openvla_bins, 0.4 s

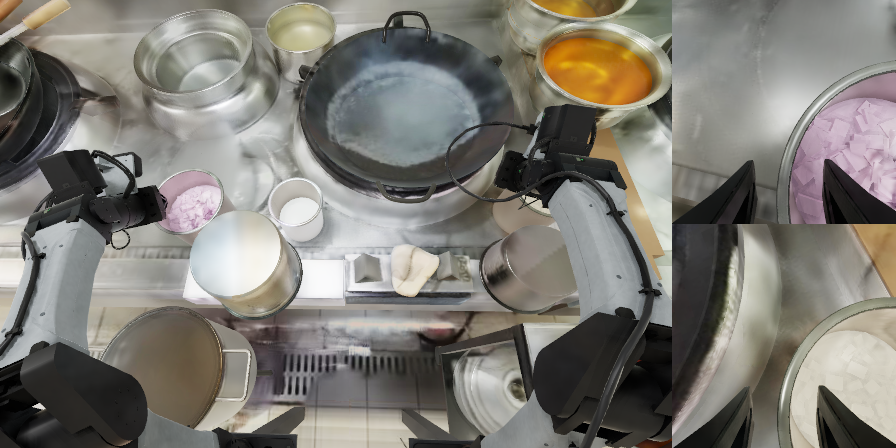R 367 -99 647, 26 -16 95, 92 33 -20, 41. L -381 -42 658, -10 -18 98, 97 -22 6, 41. Camera 709, -5 -42 -91

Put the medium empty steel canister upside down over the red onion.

128 128 128 128 128 128 103 128 128 127 128 128 128 104
